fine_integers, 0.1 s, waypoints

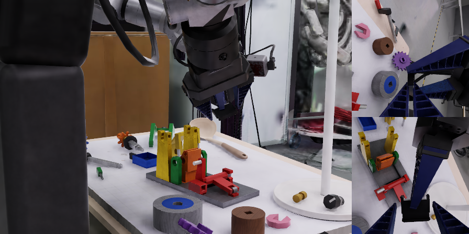R 276 -109 197, 44 54 -71, 90 -26 36, 55. L 280 -101 197, -34 -82 -47, -42 -31 85, 8. Camera -261 -909 385, 47 86 -21, 88 -48 0
27589,-10890,19666,-21161,-18240,-11249,5543,28009,-10053,19675,19453,-6687,-763,769

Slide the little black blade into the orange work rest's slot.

26555,-12378,21466,-21184,-18058,-11208,5564,28138,-9863,19376,19570,-6684,-671,0
